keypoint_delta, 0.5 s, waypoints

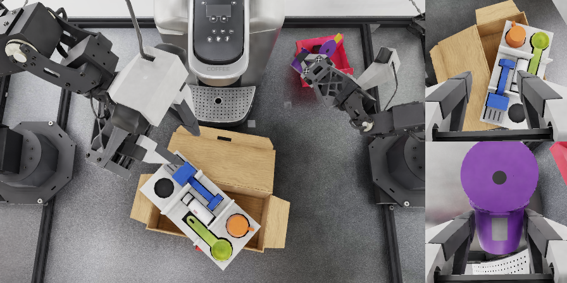R 191 653 364, -42 38 83, 58 81 -8, 41. L -45 419 113, 58 76 -29, -43 -2 -90, 39. Camera 815, -2 96 27, 100 2 0

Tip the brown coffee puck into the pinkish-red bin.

R479480447452499456447472492 L500500500498500496502500504
